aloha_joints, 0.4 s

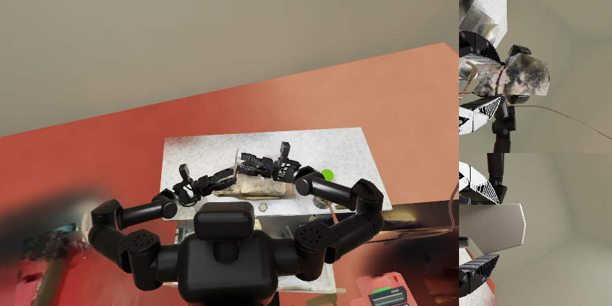R joints -66 -63 96 -106 -100 -17 49, 423 -49 241, 14 96 22, 88 -2 -48, 85. L joints -54 53 -95 -106 92 -27 -40, 381 -28 194, 16 -94 30, -87 1 50, 56. Camera -156 -21 1214, 54 0 -84, -4 -100 -3
[-0.934, 0.923, -1.666, -1.851, 1.601, -0.475, -0.698, 0.53, -1.154, -1.108, 1.681, -1.844, -1.749, -0.298, 0.863, 0.80]

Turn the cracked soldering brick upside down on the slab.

[-0.931, 0.923, -1.667, -1.853, 1.596, -0.484, -0.689, 0.81, -1.158, -1.110, 1.680, -1.847, -1.742, -0.301, 0.861, 0.63]
